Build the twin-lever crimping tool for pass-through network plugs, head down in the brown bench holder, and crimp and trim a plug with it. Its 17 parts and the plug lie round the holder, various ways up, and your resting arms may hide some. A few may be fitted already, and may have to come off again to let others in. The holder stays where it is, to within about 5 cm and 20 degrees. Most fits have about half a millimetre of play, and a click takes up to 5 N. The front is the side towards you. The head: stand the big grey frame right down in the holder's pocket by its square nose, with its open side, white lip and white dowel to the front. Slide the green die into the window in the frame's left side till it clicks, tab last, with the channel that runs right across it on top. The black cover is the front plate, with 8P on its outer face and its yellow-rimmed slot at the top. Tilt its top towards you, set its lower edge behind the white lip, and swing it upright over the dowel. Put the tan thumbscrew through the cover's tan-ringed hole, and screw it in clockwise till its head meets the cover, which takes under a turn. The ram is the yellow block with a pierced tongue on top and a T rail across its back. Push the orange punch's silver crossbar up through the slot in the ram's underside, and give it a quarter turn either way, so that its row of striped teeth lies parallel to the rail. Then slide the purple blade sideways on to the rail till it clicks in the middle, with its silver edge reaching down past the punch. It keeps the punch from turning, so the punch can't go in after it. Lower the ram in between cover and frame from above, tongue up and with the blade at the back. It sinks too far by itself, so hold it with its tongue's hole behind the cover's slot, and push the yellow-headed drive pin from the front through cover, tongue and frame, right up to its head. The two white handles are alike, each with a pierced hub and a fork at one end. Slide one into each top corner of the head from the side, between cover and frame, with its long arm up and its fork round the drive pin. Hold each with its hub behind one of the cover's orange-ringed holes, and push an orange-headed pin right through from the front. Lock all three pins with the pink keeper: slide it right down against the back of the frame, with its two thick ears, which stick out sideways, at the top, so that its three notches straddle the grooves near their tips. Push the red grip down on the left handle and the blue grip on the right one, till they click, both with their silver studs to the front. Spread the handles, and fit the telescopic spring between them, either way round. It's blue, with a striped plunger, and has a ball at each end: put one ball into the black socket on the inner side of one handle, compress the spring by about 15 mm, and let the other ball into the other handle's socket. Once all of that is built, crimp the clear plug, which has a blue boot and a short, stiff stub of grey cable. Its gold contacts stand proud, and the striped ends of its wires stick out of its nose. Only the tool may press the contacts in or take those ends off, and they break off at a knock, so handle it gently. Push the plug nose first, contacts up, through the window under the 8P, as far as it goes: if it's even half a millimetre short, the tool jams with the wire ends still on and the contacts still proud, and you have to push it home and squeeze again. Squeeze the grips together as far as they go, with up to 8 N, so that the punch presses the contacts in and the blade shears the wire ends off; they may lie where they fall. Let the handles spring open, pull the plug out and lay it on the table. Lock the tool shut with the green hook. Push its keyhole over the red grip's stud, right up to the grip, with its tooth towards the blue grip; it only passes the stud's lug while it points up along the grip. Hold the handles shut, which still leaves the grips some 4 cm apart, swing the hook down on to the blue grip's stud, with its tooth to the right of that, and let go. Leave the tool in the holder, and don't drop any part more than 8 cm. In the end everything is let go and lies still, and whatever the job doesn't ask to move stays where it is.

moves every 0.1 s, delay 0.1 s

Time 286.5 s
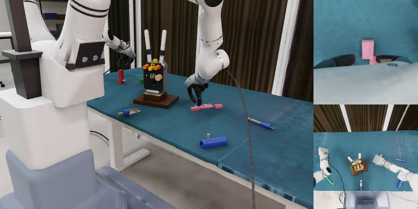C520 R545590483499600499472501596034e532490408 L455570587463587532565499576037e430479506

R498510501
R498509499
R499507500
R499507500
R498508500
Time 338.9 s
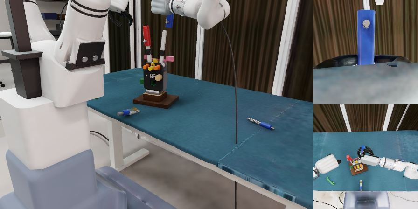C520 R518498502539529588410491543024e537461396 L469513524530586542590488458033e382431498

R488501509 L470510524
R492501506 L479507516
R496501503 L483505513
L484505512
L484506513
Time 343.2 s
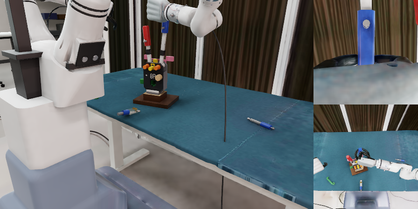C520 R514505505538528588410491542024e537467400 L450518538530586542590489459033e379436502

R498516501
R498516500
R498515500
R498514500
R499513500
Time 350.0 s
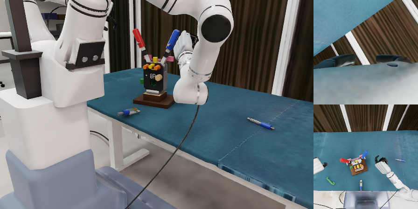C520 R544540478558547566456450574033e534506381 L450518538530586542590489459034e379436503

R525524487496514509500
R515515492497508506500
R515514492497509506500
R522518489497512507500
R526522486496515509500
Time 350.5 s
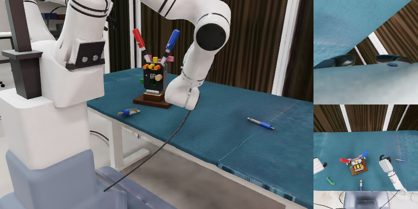C520 R554549473564558551479450584033e532510378 L450518538530586542590489459034e379436503

R526522486496515509500
R525522487496514510500
R525522486496515509500
R524521486496515509500e494508496
R522521487496514510500
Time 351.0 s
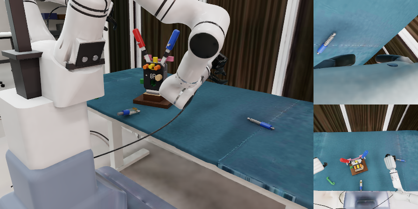C520 R568560466565571529509456589033e530513377 L450518538530586542590489459034e379436503

R523520487496515510500
R523520487496515510500
R521519489497514510500
R521518488496514510500
R520518488496514510500
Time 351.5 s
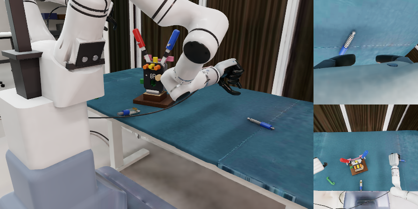C520 R580570459557582507539466586033e528515378 L450518538530586542590489459034e379436503

R519518488496515511500
R518517488496515511500
R518516490497515511500
R517516489497514510500
R513514491497512510500
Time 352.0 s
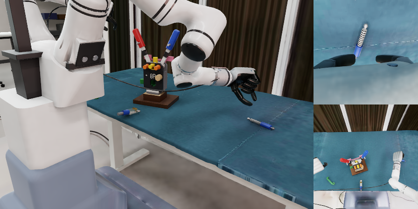C520 R590578452540591487565482574033e527515385 L450518538530586542590489459034e379436502

R509511494498509508500
R507508496499508506500
R506507495498507505500
R504505497499505504500
R504505498500504504500
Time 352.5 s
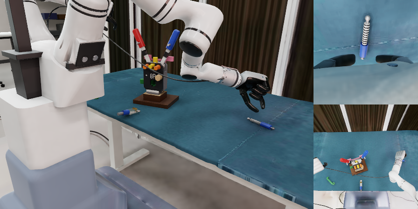C520 R595583448526594478578493563033e527514391 L450518538530586542590489459034e379436503

R504505497499504504500
R504505497499504504500
R503504498499504504500
R503505497499504504500
R502503499500503502500
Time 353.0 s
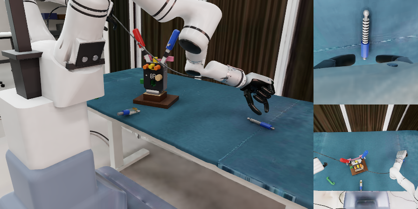C520 R597585446518595474582500557033e527513394 L450518538530586542590489459034e379436503

hold
R499501501
hold
hold
R502509498
R503516496
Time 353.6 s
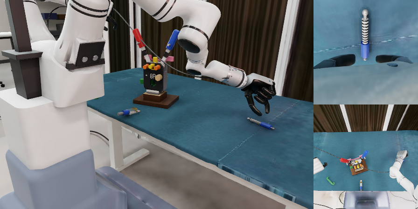C520 R598586445516595474584501555033e526513396 L450518538530586542590489459034e379436503

R502517496
R501514498
R501508499
R500506499
R501506499
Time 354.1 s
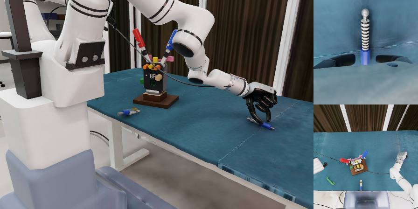C520 R599593443516595474584501555033e523515398 L450518538530586542590489459034e379436503

R501505499
R501505500
R501506500
R500507499
R500505500499499500479
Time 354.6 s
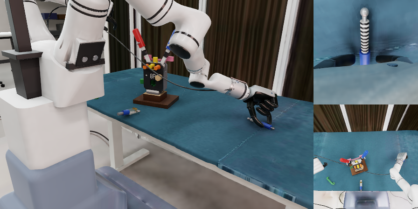C520 R599596442516595474584501555033e522516399 L450518538530586542590489459034e379436503

R500503501499499500479
R499502501500500500474
R499500501500500500486
R500500501500499500489
R500500501500500500489
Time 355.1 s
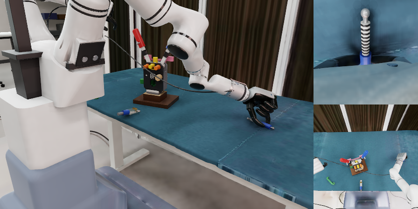C520 R599597443516595474583501555016e521517400 L450518538530586542590489459034e379436503

R501500500500500500489
hold
hold
hold
hold
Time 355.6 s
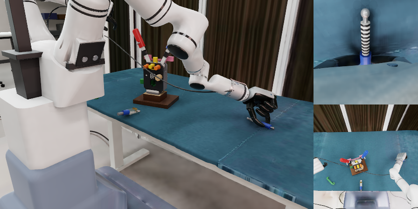C520 R599597443516595474583501555016e521516400 L450518538530586542590489459034e379436503

R500486500
R499472500
R498464506502501500490
R494465512504501500490
R485468525505499500490
R482471529506498500490
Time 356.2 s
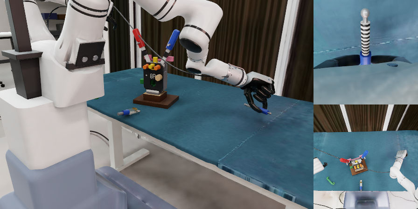C520 R596583448516596477582500557015e528512395 L450518538530586542590489459034e379436503

R480471534506498500490
R480471534506498500490
R480471535506498500490
R480471535506498500490
R479470535506497500490
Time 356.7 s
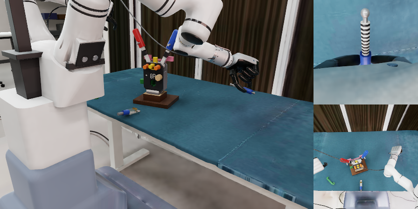C520 R586569464516598488580494559015e528508400 L450518538530586542590489459034e379436503

R479471535506497500490
R479471535506498500490
R478471535506498500490
R477472536506497500490
R477473536506497500490
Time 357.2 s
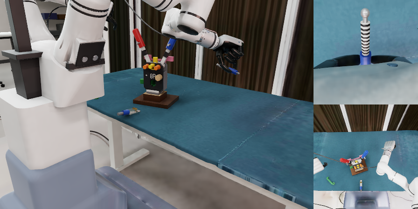C520 R575554482517599499578487561015e526503409 L450518538530586542590489459034e379436503

R477473536506497500490
R477473535506497501490
R477474535505498501490
R477474535505498500490
R474474535505497500490
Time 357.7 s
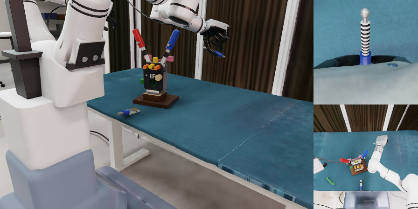C520 R565541500516598510575481563015e520497420 L450518538530586542590489459034e379436503

R472475534505496501490
R470479528505496501490
R470483522505497500490
R475488516504498500490
R473489513504497500490
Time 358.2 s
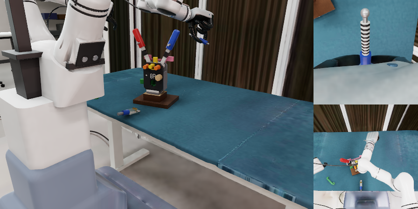C520 R551530514515597520572476566015e513492428 L450518538530586542590489459034e379436503

R470490512505497500490
R470492512504497500490
R469493510504496500490
R467493509505496500490
R469494508505496500490
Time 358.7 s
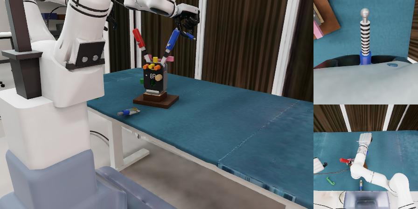C520 R537526519513595528568471567015e508492432 L450518538530586542590489459034e379436503

R468496505505496499490
R465498503505496499490e491499505
R467500502504496500490e491497505
R471504495503497499490
R471509488504497499490
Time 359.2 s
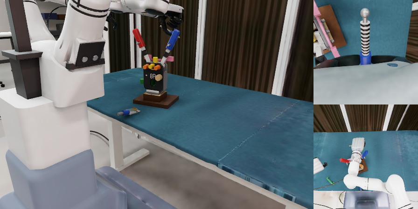C520 R520524521511592538564464568015e504493433 L450518538530586542590489459034e379436503

R473511488503497499490
R481511486502498499490
R485511485503499500490
R487511486e500501499
R493507492e501494502
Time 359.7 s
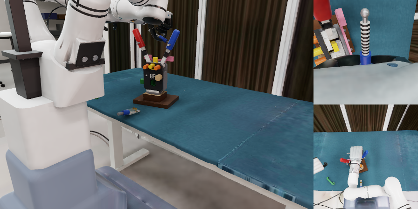C520 R509529515509589544561460569015e502498432 L450518538530586542590489459034e379436503

R495504494500499498490
R495504493
R495505492501499500490
R495505493
R496505494e500495502
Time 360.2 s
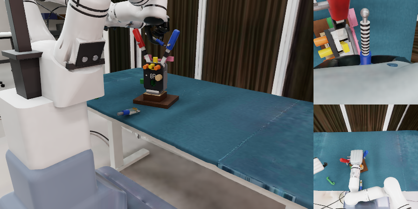C520 R506532512509589545560459569015e502498432 L450518538530586542590489459035e379436503

R496504495501499500490e500494503
R497502495
R497503495
R498502497
hold
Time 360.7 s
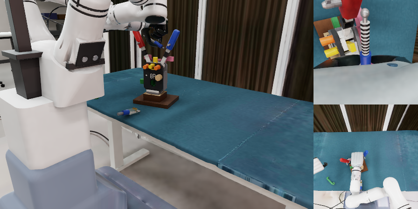C520 R504534509509588546559458569015e502498432 L450518538530586542590489459035e379436503

hold
hold
R500505500
R500510500501500501490
R502512499
R503510499
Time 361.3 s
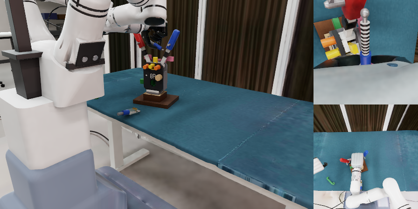C520 R504536509508588547559458569015e502499432 L450518538530586542590489459035e379436503

R502506499e500495502
R504505499e501493503
R507502498499500498490
R507502498499500497490
R504503498498500495490
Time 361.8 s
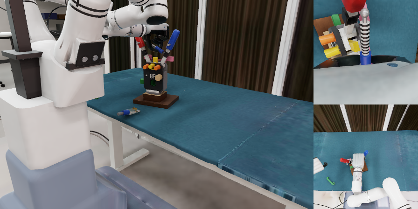C520 R505539508509588547559458569015e502498432 L450518538530586542590489459035e379436503

R503503499497500494490
R501503499496500492490
R500503499496501491490e486493508
R499502500498501495490e490493507
R500501500
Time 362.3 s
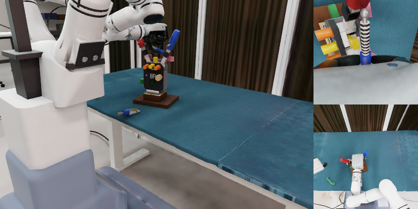C520 R506540508519589542554454571015e499497434 L450518538530586542590489459035e379436503

hold
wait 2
R501501499498500496490
R501502499496500493490
R499503500496500492490
R499503500496500491490
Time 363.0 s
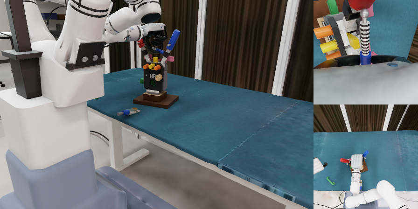C520 R506541508525588540551453572015e496497435 L450518538530586542590489459035e379436503

R499503499496500491490
R499503500496500492490e487495505
R500503499496500492490e486494505
R500503499495500492490
R500503499496500492490
